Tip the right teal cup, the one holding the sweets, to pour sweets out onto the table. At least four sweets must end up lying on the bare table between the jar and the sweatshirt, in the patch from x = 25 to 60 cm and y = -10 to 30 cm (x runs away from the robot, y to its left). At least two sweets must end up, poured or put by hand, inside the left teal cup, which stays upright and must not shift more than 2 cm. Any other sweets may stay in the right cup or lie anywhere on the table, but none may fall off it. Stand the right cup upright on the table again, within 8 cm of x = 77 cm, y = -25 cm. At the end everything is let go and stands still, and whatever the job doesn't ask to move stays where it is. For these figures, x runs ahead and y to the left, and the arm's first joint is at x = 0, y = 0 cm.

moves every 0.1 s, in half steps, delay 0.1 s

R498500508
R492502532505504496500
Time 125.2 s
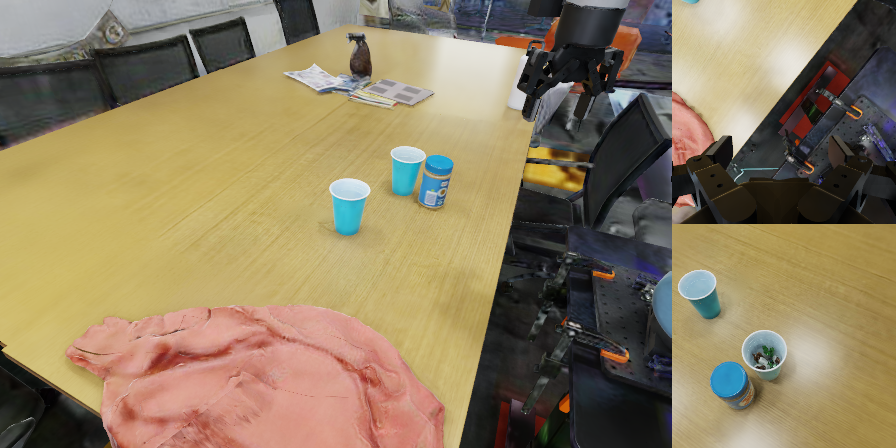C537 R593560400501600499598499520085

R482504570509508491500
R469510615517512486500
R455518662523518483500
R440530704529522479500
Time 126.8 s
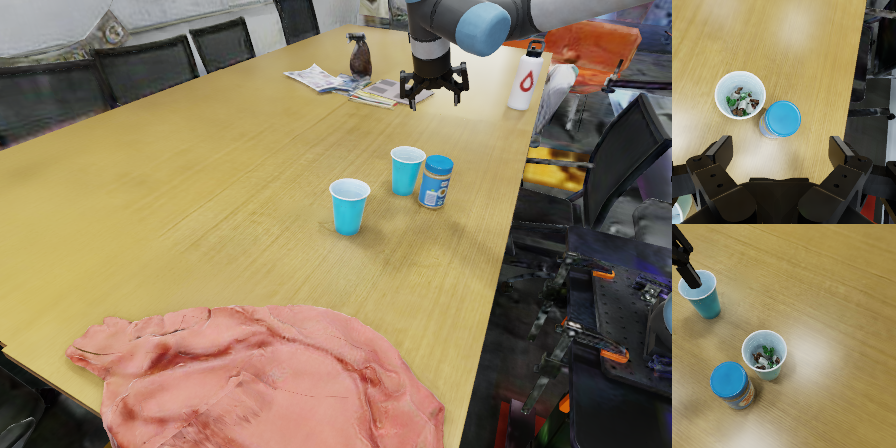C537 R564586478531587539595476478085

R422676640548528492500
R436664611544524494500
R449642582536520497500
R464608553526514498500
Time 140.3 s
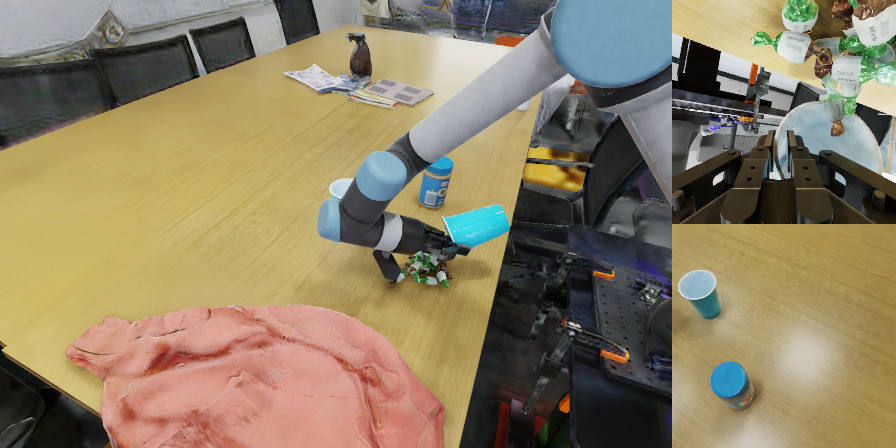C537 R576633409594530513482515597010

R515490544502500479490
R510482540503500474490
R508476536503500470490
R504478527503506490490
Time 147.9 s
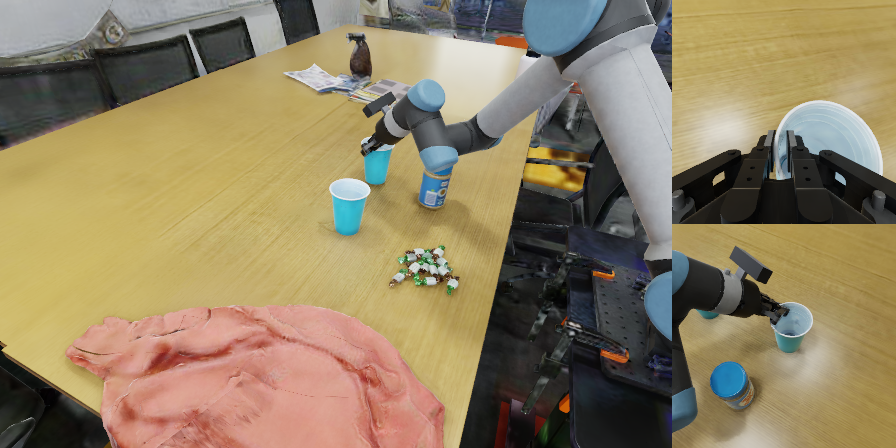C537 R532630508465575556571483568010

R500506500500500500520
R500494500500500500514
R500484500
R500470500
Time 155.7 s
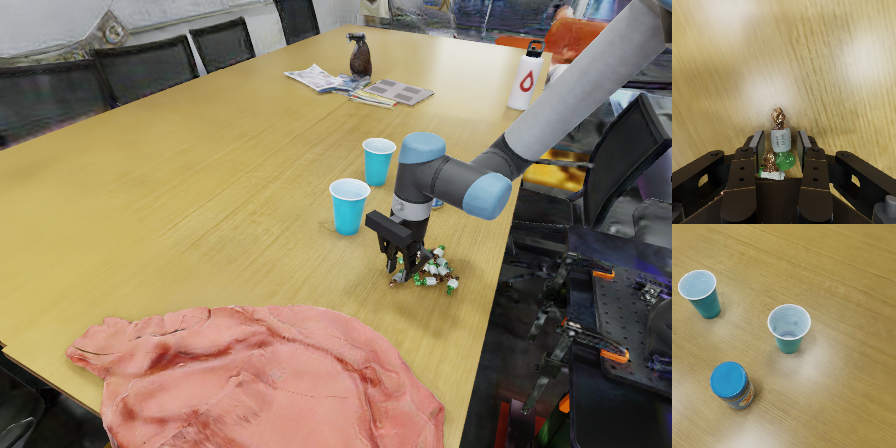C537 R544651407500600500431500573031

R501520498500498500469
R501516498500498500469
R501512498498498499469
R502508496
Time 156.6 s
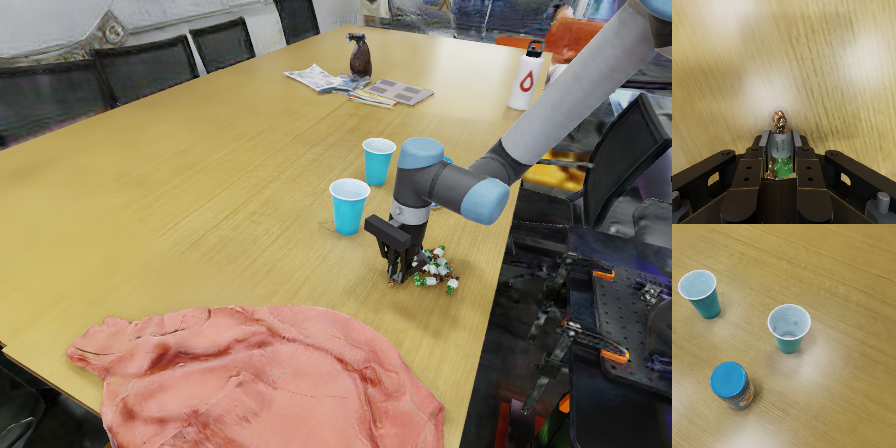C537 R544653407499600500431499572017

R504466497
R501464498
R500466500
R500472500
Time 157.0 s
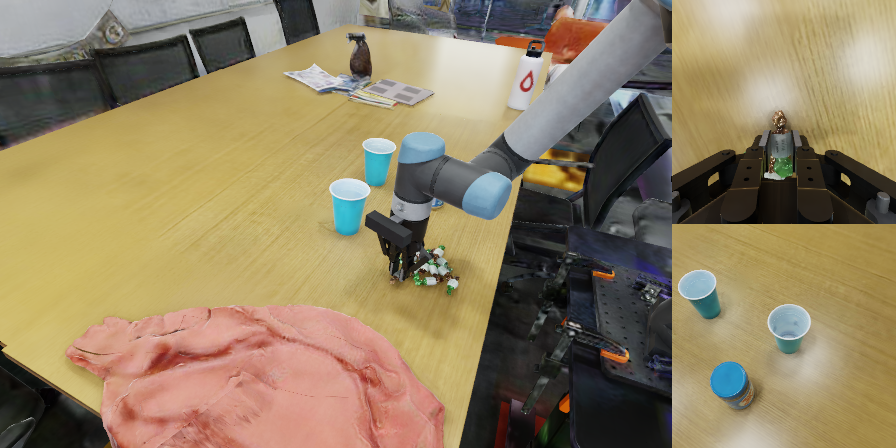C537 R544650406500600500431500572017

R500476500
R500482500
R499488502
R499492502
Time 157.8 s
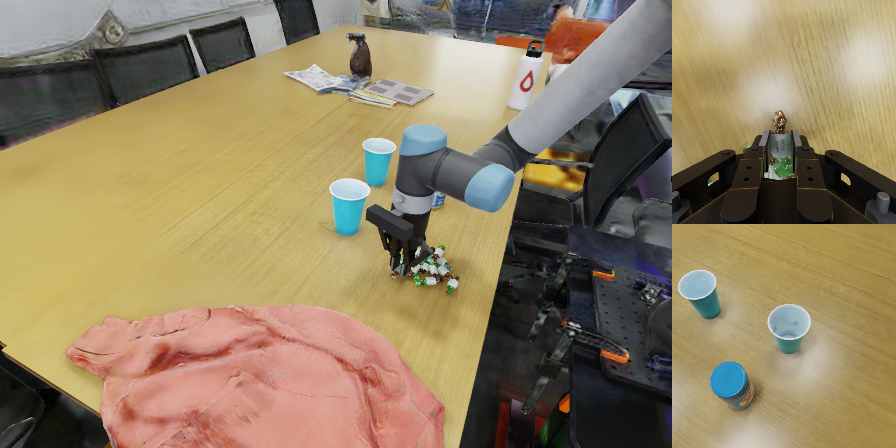C537 R544647406500600500431500572017

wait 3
R497490505
R494480511500498500490
R484464525
R476450539500496500490
R465436561500494500490
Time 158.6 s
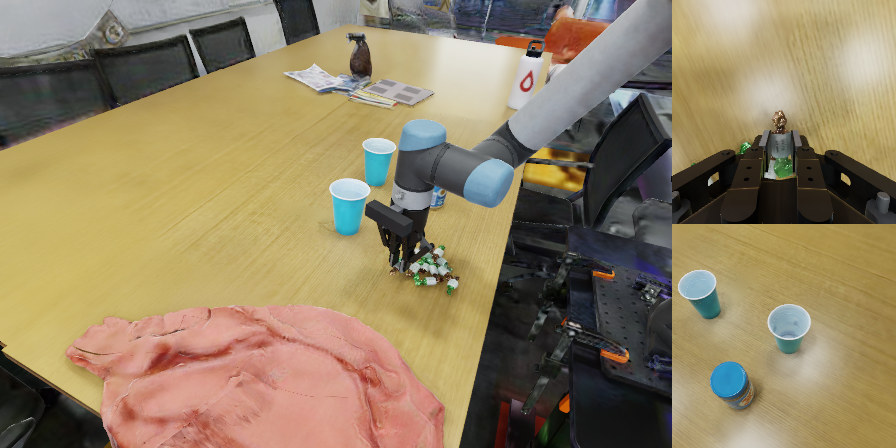C537 R544645408500600500431500572017

R454424577500494500490
R445416593500494500490
R439410604500494500490
R435408612500494500490
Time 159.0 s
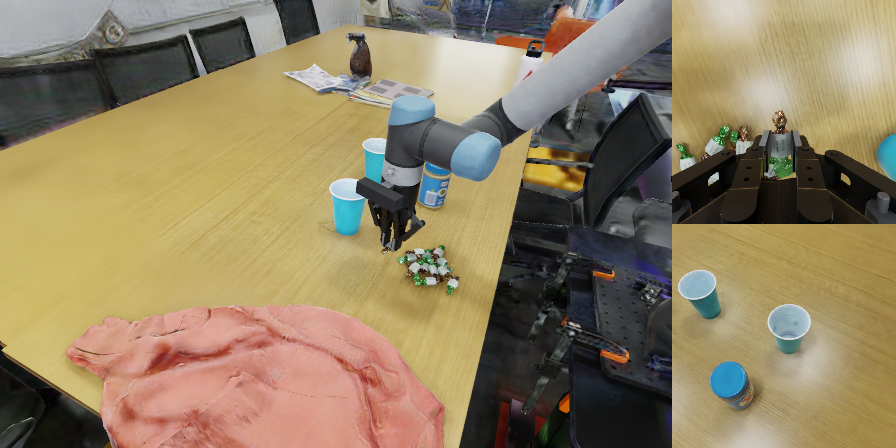C537 R538636416500600500429500570017

R433408616501494498490
R435414612501492498490
R437420607501492498490
R445432593500492500490
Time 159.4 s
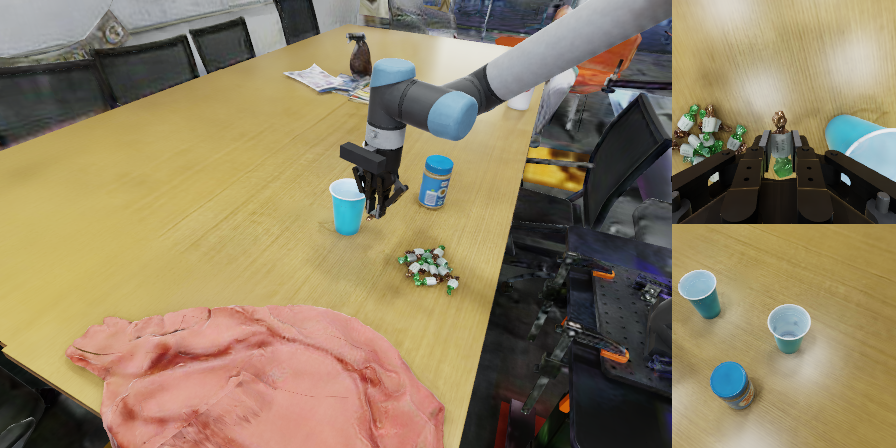C537 R530625430500600500427500568017

R453442582500494500490
R462462566
R468480555
R473494547
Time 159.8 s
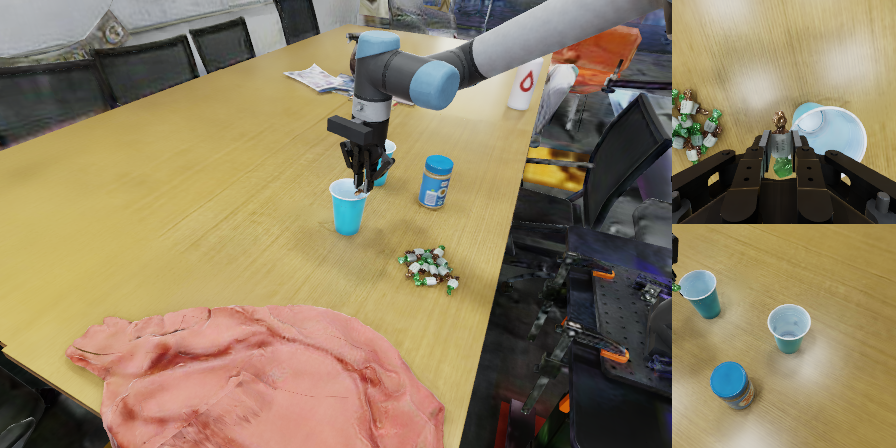C537 R524617441499600501425499566017

R475504541
R477512538
R478516536
R481524535
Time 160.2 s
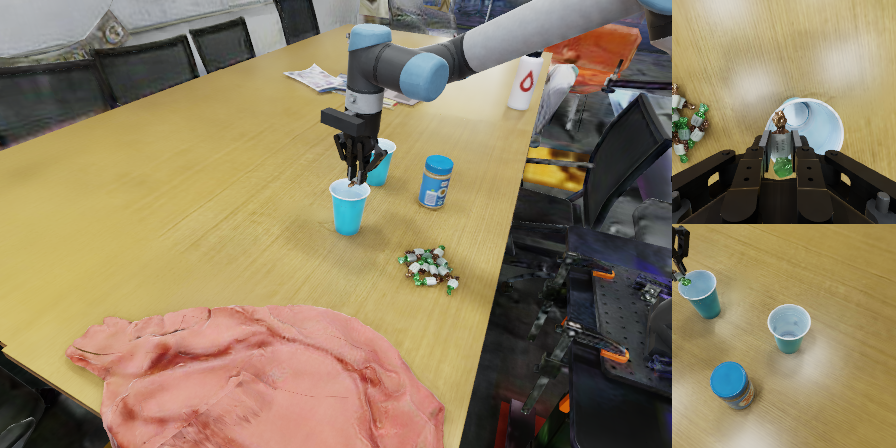C537 R521616446499600501425499566017

R482528533
R485534528
R488540523
R490544515
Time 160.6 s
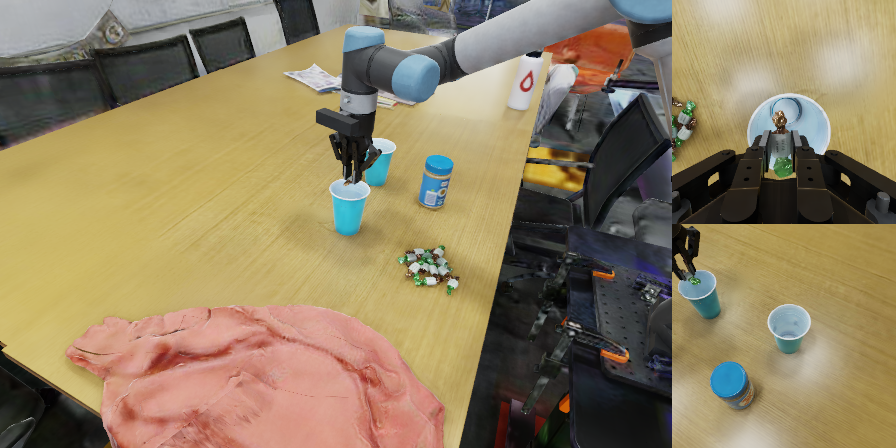C537 R518618450499600501425499566017

R493548510
R495550504
R498552504
R499554502
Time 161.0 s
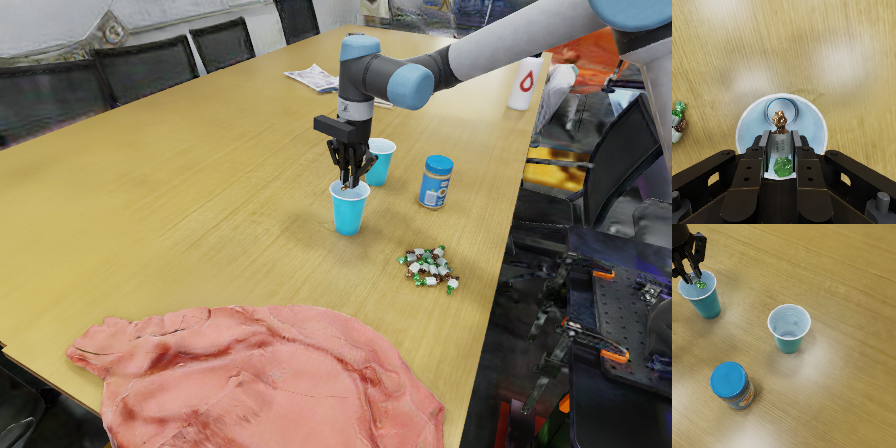C537 R517623452499600501425499566017

R501556498
R501546498498500499514
R502536496499500497513
R502526496499500497513
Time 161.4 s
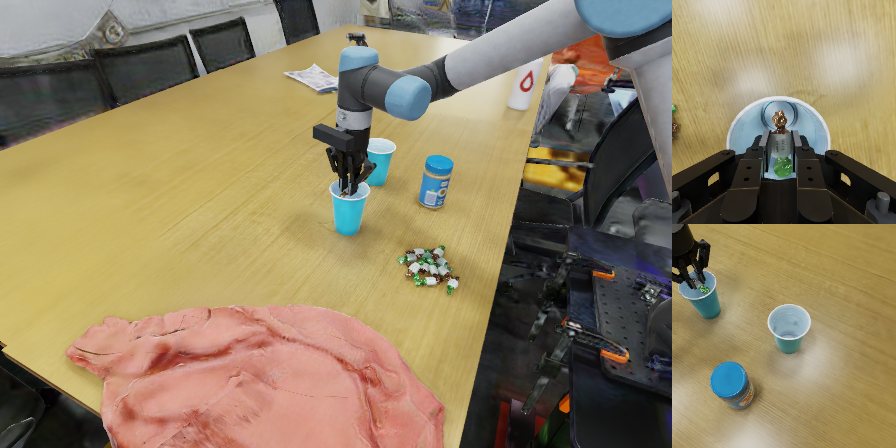C537 R517628452499600501425499566017

R504520497499500497513
R504508497498500499510
R502496496
R502476496
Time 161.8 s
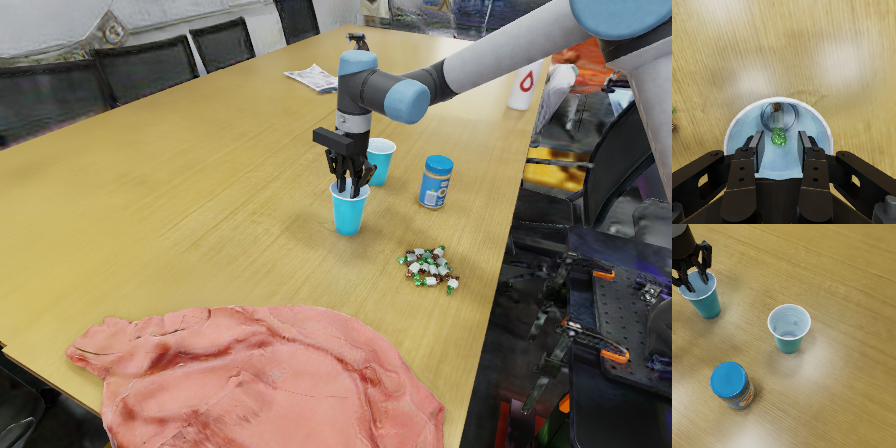C537 R517629452500600501425499566031

R502456496
R517432493
R531414489
R554408484
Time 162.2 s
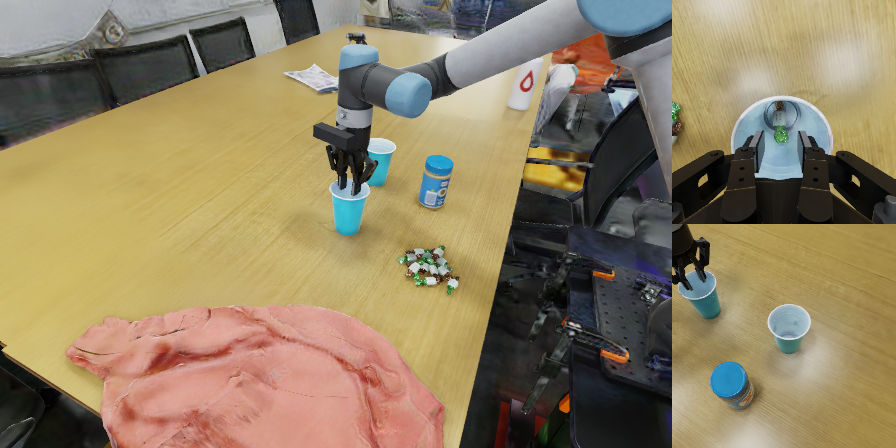C537 R518625452500600500425500566031

R571410477
R571426477
R563442480
R550460484
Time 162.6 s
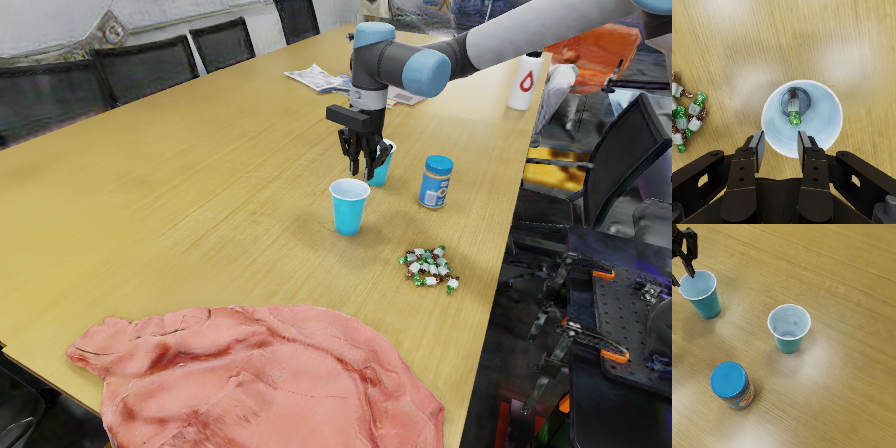C537 R525615450500600500425500566031

R537472486
R526480489
R520486493
R512490495
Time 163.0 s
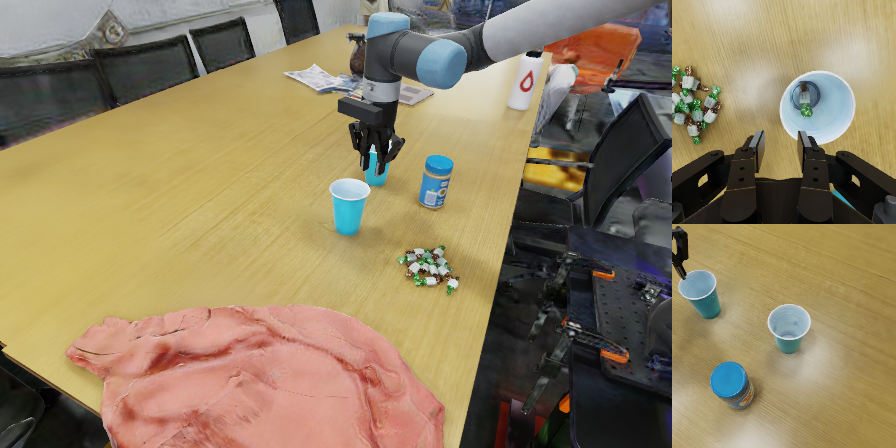C537 R530611448500600500425500566031

R509494496
R506496497
R504498497
R504498497
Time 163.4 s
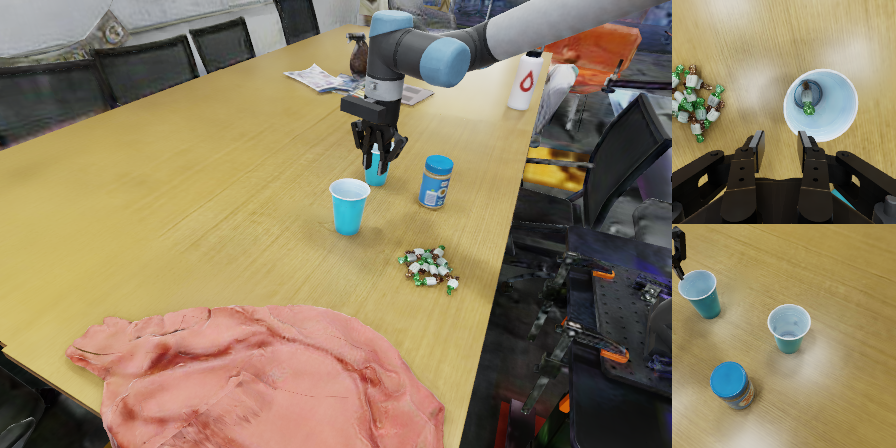C537 R531610448500600500425500566031

hold
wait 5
R511512501
R542544502
R588586497
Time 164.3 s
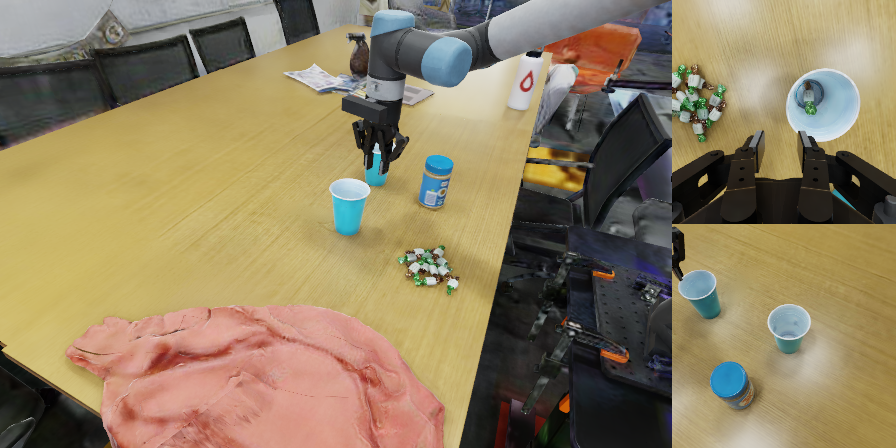C537 R532610447500600500425500566031

R639628487
R683656469
R653628469
R668628450
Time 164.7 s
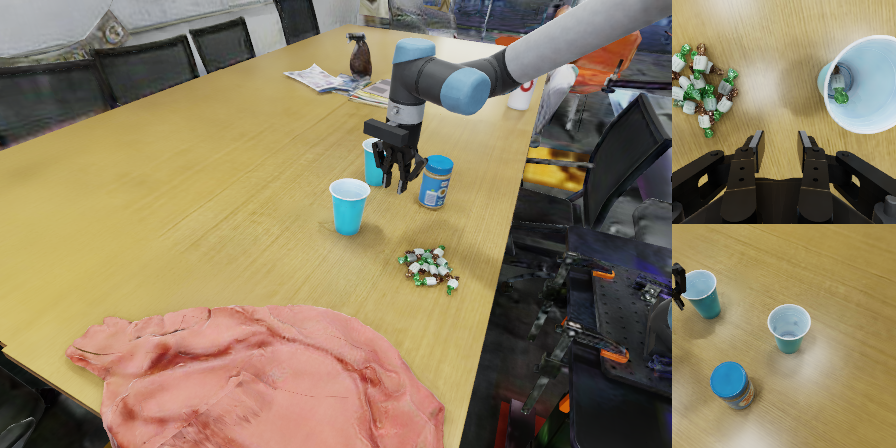C537 R546624446500600500425500566031

R668620434
R664608425
R636586430
R594556448
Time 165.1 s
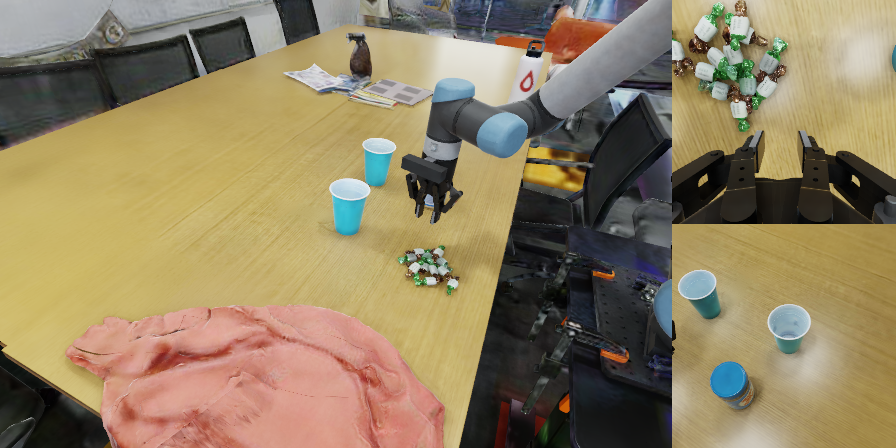C537 R566639440500600500425500566031

R556532469
R529516484
R513508493
R505502498
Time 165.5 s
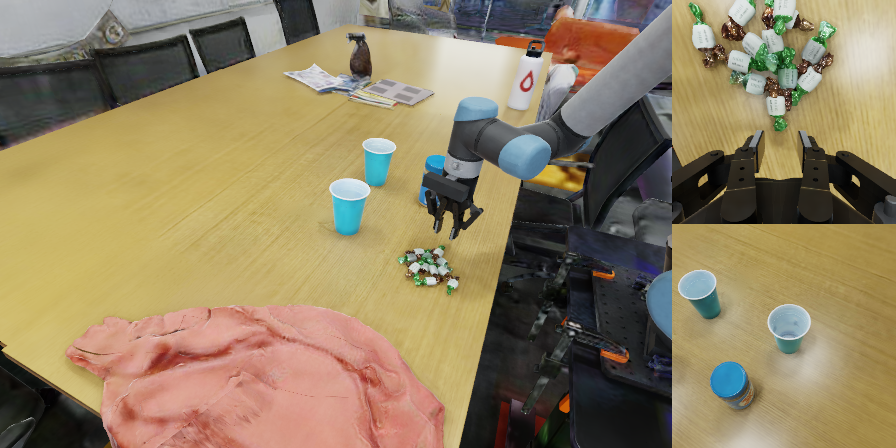C537 R575644434500600500425500566031

R503500499
R500500500
hold
hold
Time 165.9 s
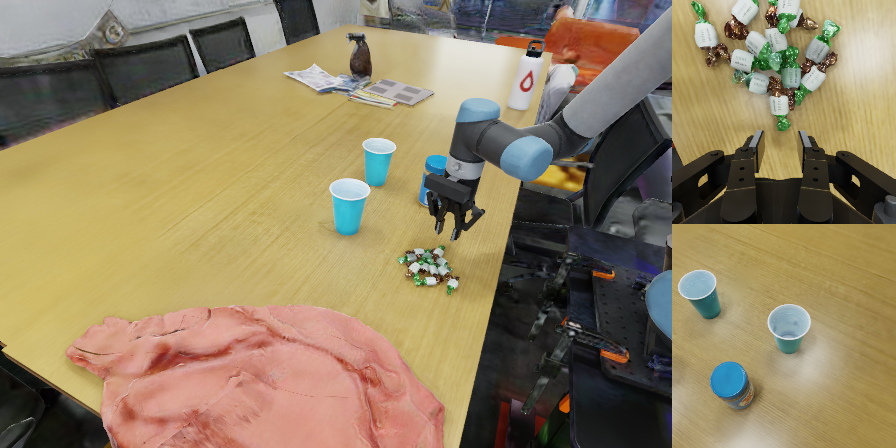C537 R576644434500600500425500566031

hold
R496510495500508500500
R494520490500516500500
R491528486500522500500
R492536482500524500500
R493536483498520499500
R494536485498516499500
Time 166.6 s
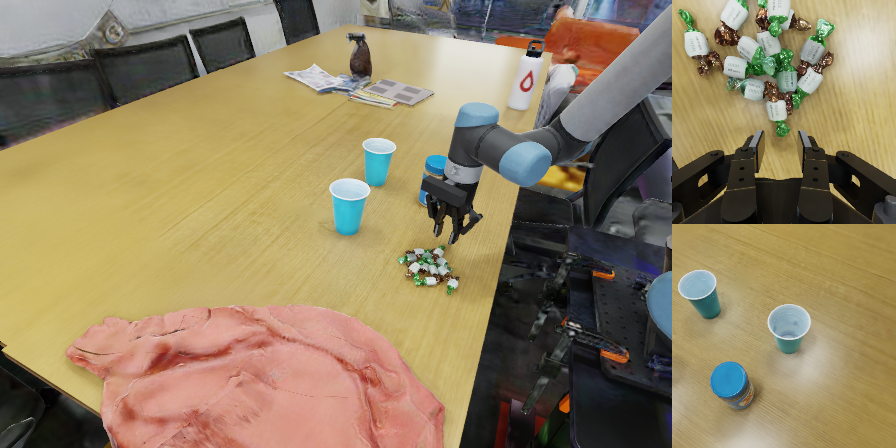C537 R575647433499600501430499572031

R497534489498510499500
R498530492498506499500
R498528495
R500526496
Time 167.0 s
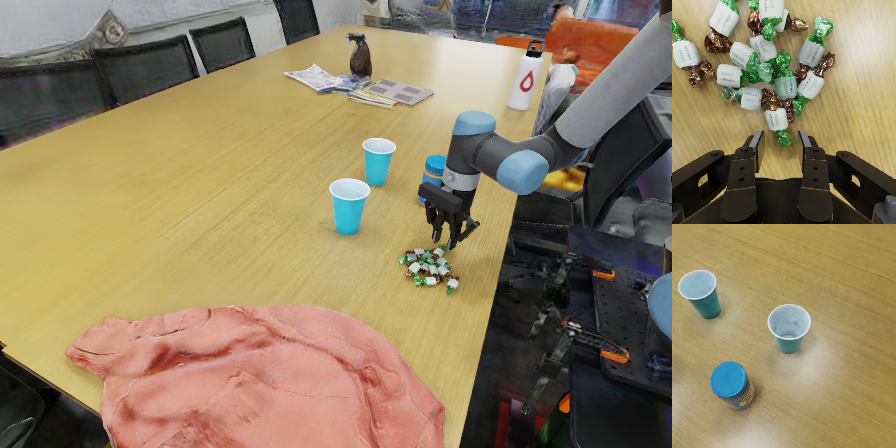C537 R574650432500600500434499575031

R500524496
R500522496
R500520496500500500469
R500516496500500500469
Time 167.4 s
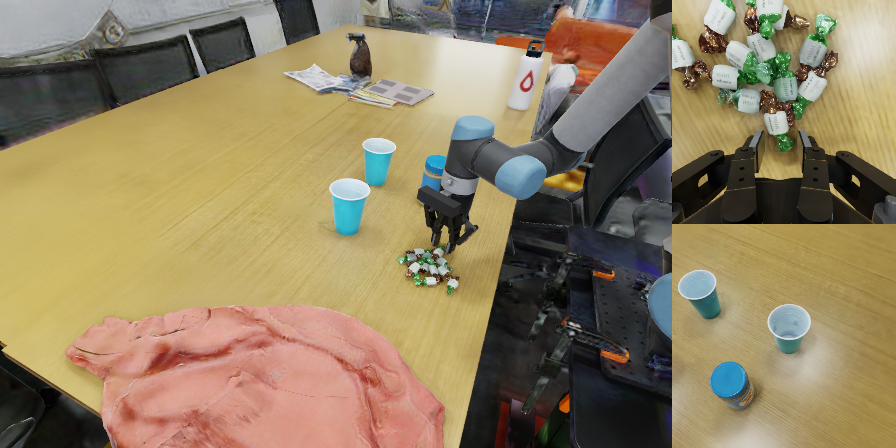C537 R574652432500600500435500576031

R500512496500500500469
R500508496
R500506496498500499481
R500506496498500499482
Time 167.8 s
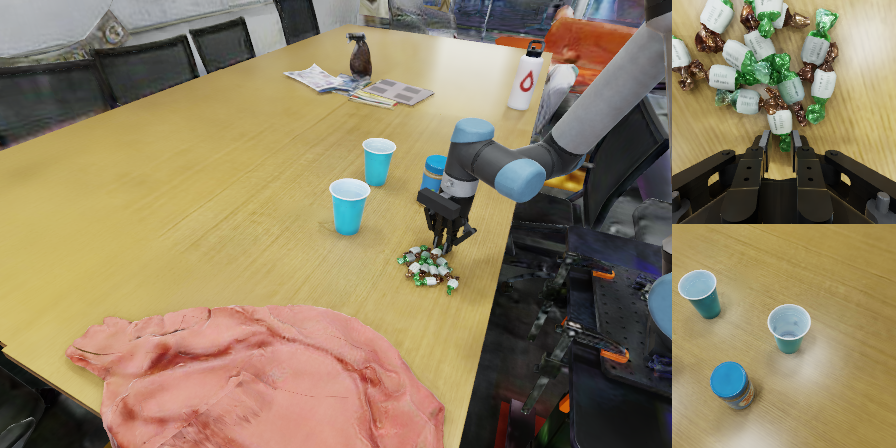C537 R574653432499600501435499576017

R500498496498500499482
R500490496498500499482
R500478496
R500466496
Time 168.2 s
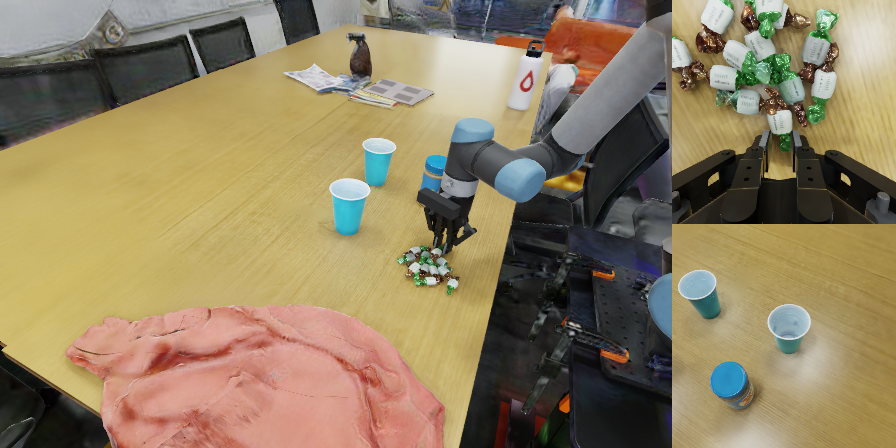C537 R574653432499600500435499576017

R501464498
R501466498
R500472500
R500478500
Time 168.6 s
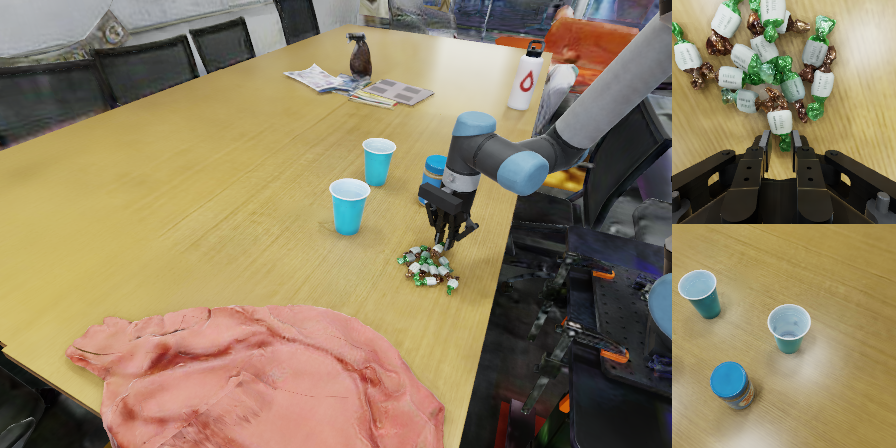C537 R574650432500600500435500576017

R500484500
R499490502
R499494502
R499496502
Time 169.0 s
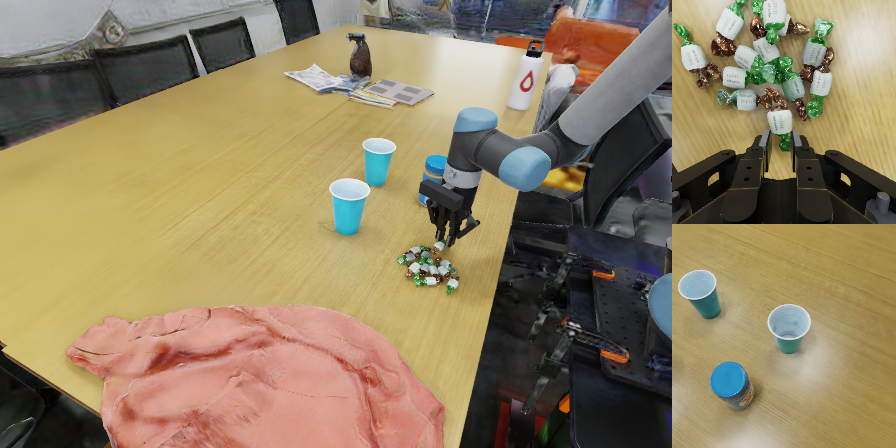C537 R574648432500600500435500576017

R499496502
R499496502
R499496502
hold
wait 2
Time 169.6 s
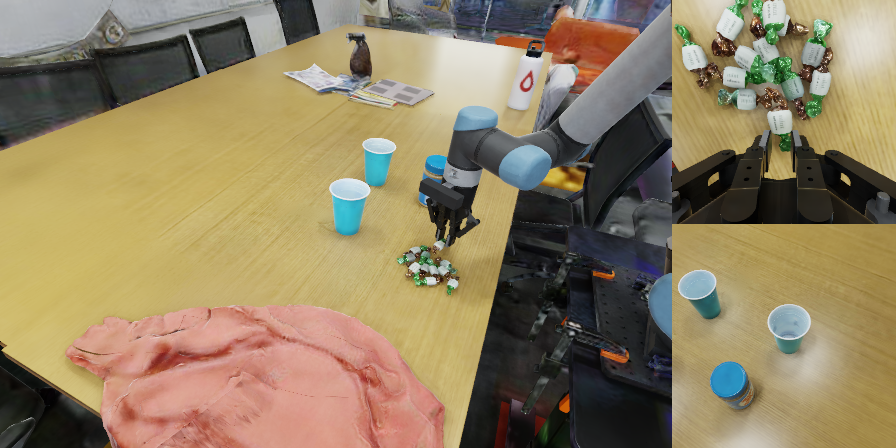C537 R574647432500600500435500576017

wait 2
R495490502500508500490
R488480505500516500490
R469462511500530500490
R452446517500540500490
R428430527500548500490
R408418535500552500490
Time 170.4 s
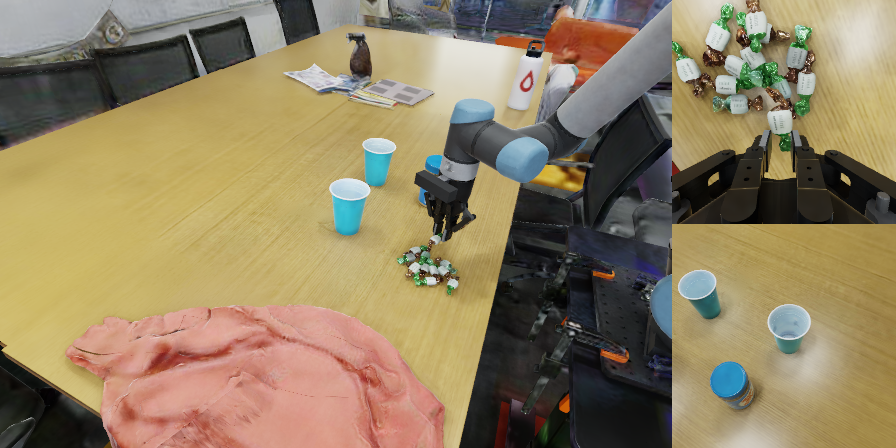C537 R571643433500600500443500582017

R391408541500554500490
R378404545500556500490
R369400549500556500490
R365400552500558500490
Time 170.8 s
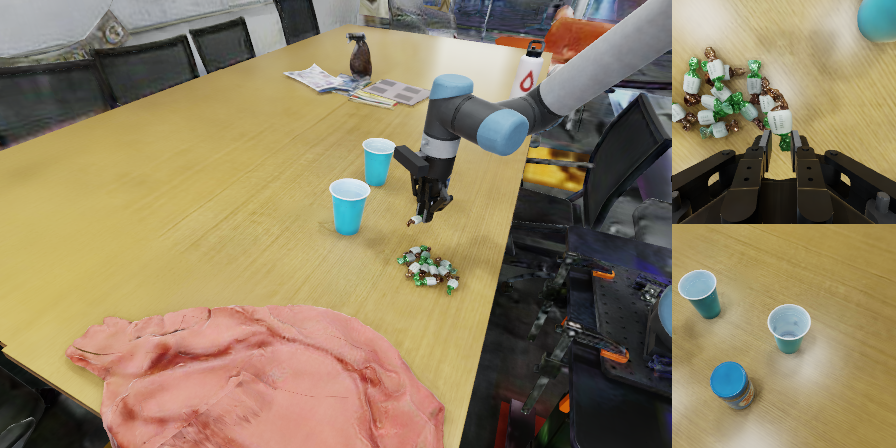C537 R559633438500600500463500593017

R369406549498558499490
R375414546498558499490
R390428540498556499490
R404438534498556499490
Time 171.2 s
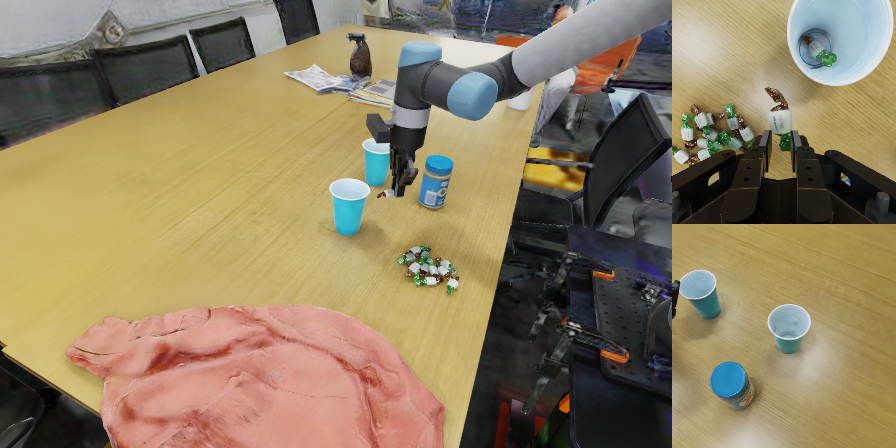C537 R543621445499600500486500599017

R421460528499542497490
R436478522499528497490
R445494518499516497490
R452504517500508500490
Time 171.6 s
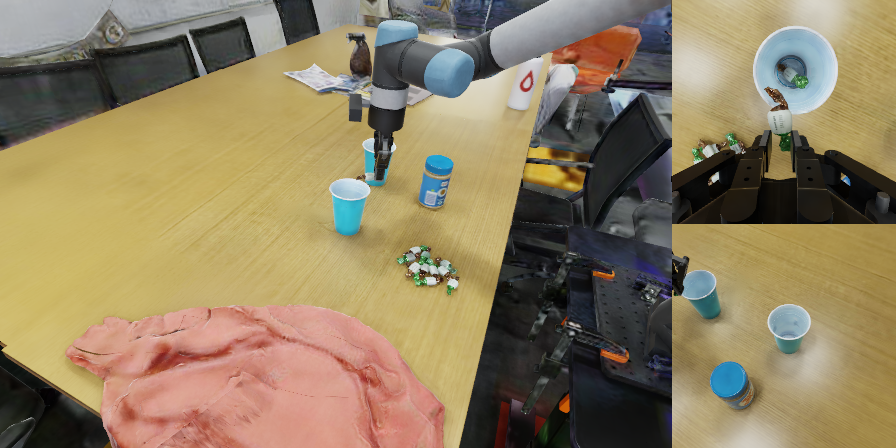C537 R533614448500600500505500600017

R456512515
R458518514
R461524513
R464530512
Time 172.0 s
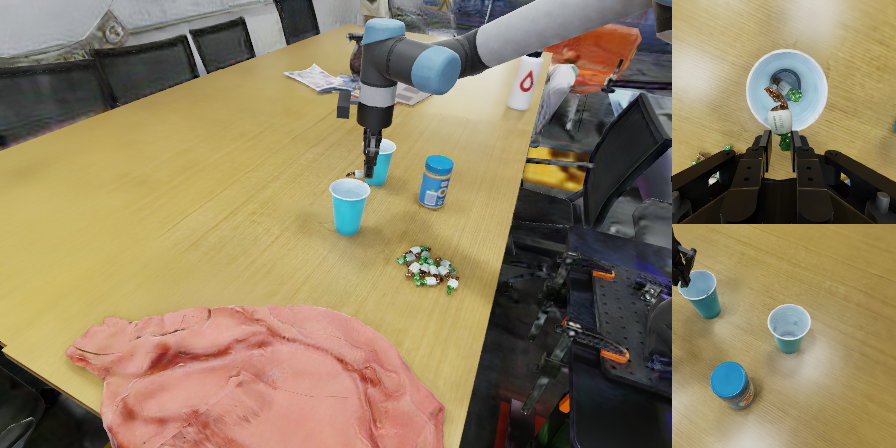C537 R527614451500600501507499600017

R469538511
R476542507
R482548504
R487550502
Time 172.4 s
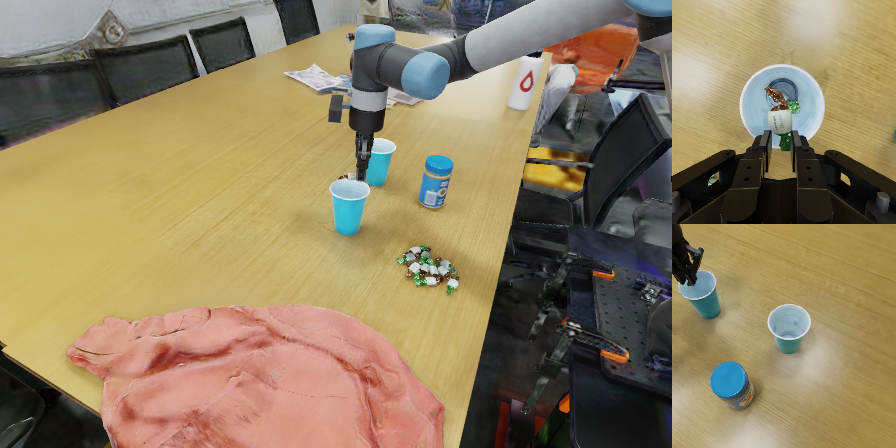C537 R524618452500600501507499600017

R491552500
R496554500
R496554498
R499556497
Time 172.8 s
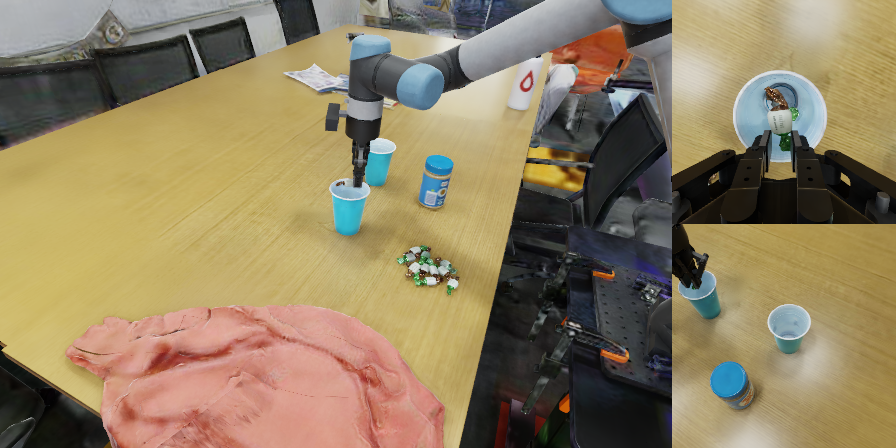C537 R522623453499600501507499600017

R500546496498500499514
R500536496498500499513
R500526496498500499513
R503520495498500499513
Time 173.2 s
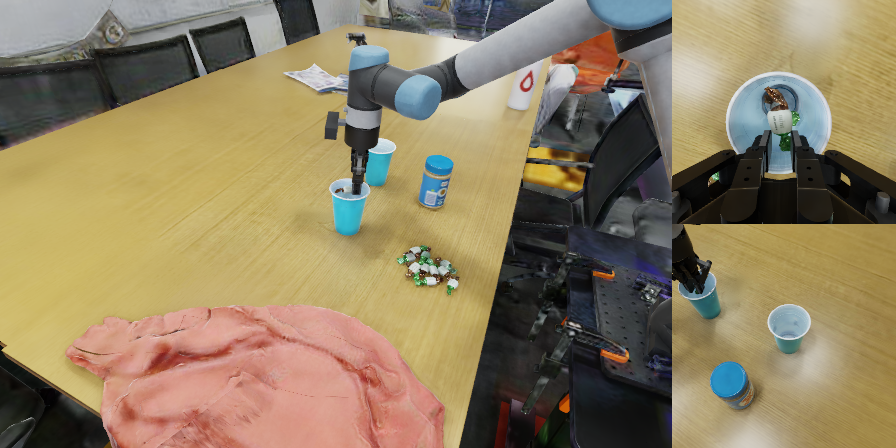C537 R522627453499600501507499600019

R503506495499500497510
R503494495
R502470496
R502448496
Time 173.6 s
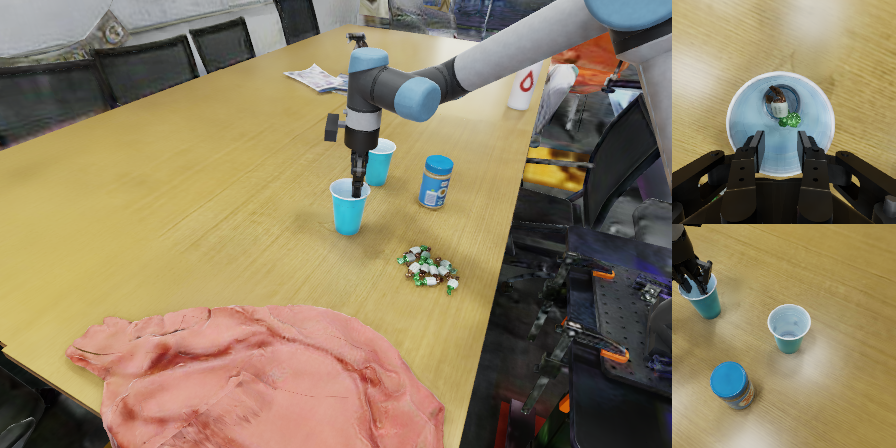C537 R522628453500600500507500600030

R517418498500500500510
R536398497500500500510
R545406497500500500519
R549420497500500500519
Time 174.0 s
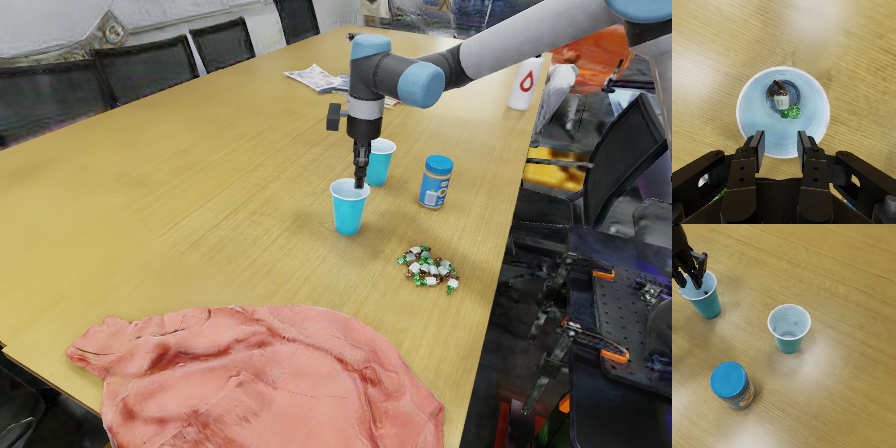C537 R524620452500600500507500600034

R545442497500500500511
R538460498500500500509
R529474497
R522482498
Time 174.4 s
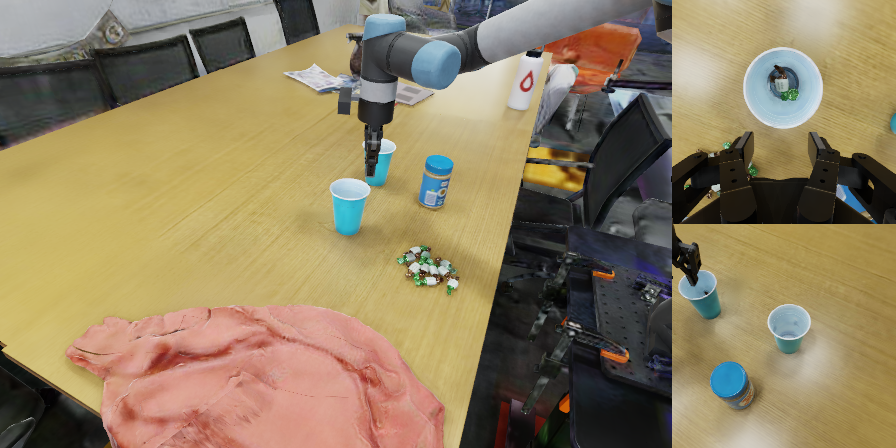C537 R529612452500600500507500600049

R514488499
R509492500
R506494501
R504496500
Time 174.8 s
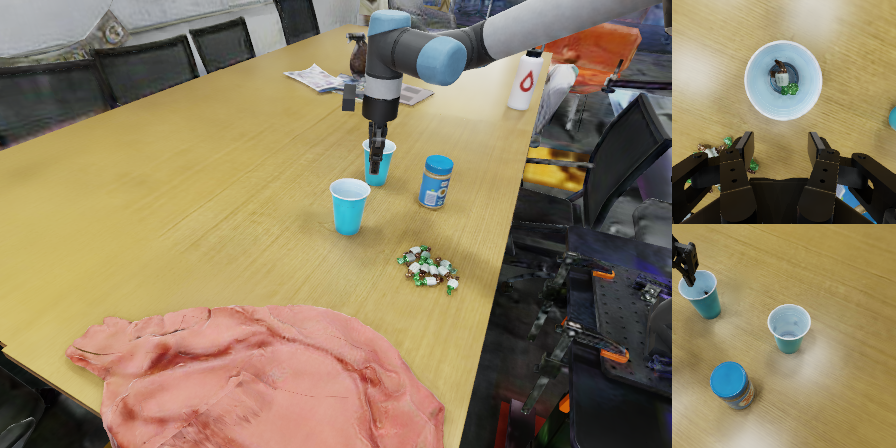C537 R531611452500600500507500600049

R504498500
hold
hold
hold
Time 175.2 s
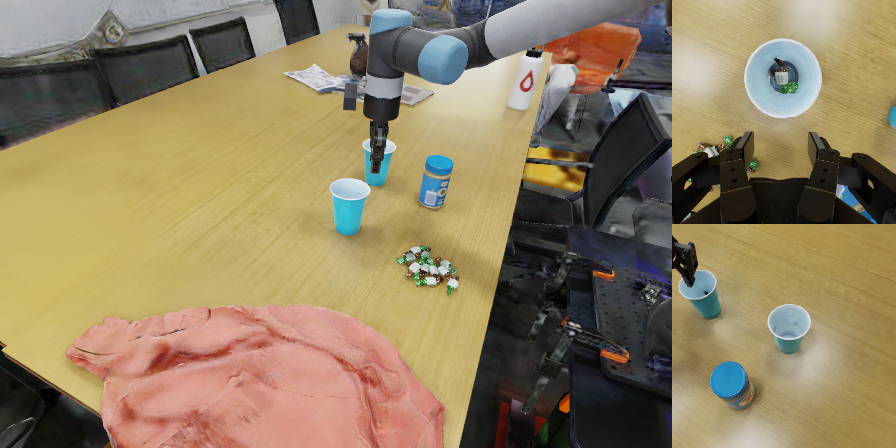C537 R531610452500600500507500600049

hold
hold
hold
hold
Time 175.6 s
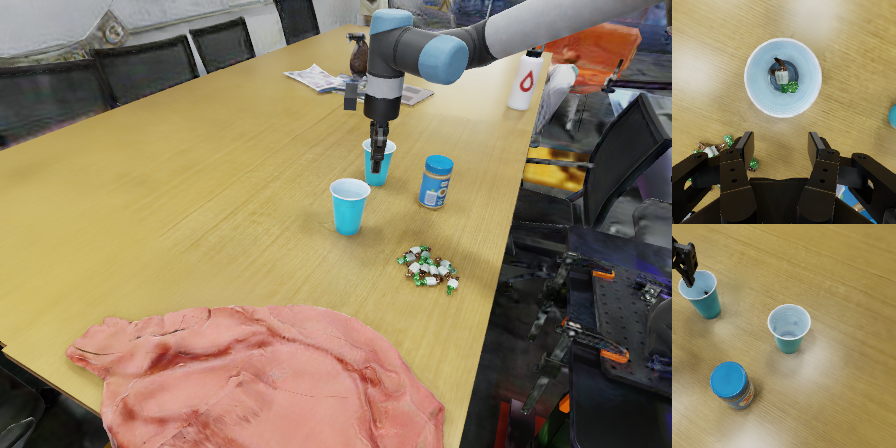C537 R531610452500600500507500600049

hold
hold
hold
hold
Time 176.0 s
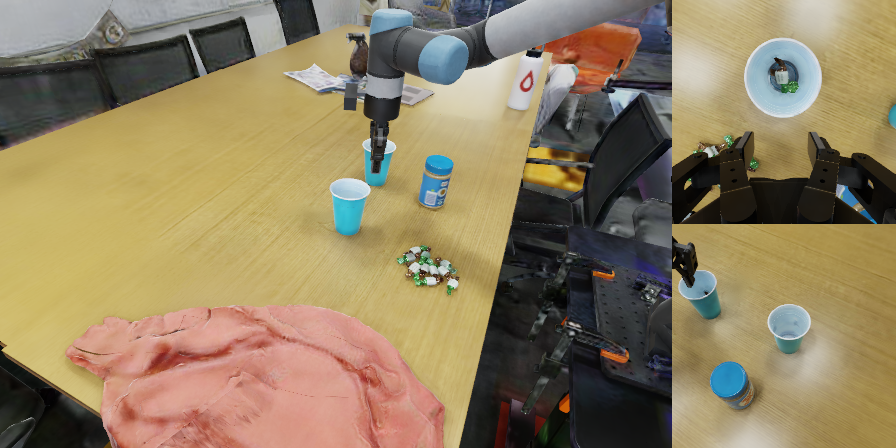C537 R531610452500600500507500600049

hold
hold
hold
hold
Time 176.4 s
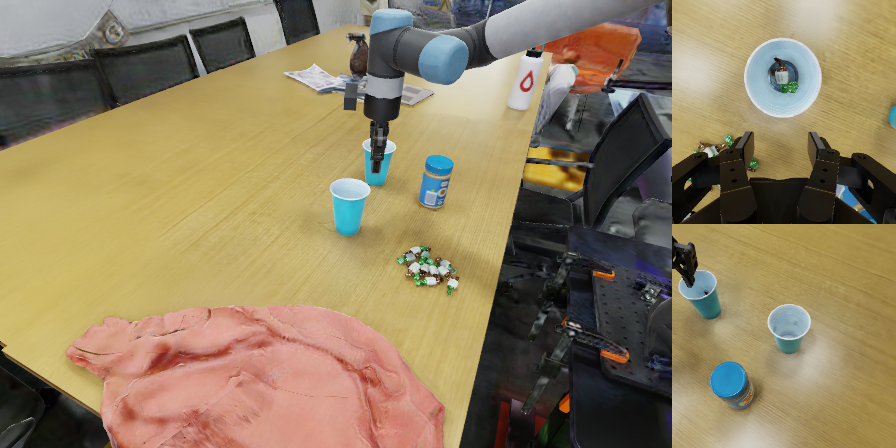C537 R531610452500600500507500600049

done
